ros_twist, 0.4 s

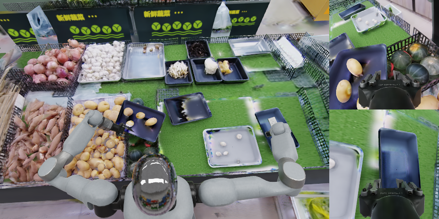R 422 -807 94, 34 -35 -87, 9 -91 40, 43. L 457 173 136, -5 -69 -73, -86 40 -32, 35. Camera -128 -30 1363, 53 -2 -85, -6 -100 -1

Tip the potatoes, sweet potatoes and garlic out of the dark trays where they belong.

right_twist: {linear: {x: 0.000, y: 0.000, z: 0.000}, angular: {x: 0.00, y: 0.00, z: 0.00}}
right_gripper: {position: 0.044}
left_twist: {linear: {x: 0.067, y: 0.120, z: -0.031}, angular: {x: 0.41, y: -0.19, z: 0.13}}
left_gripper: {position: 0.036}
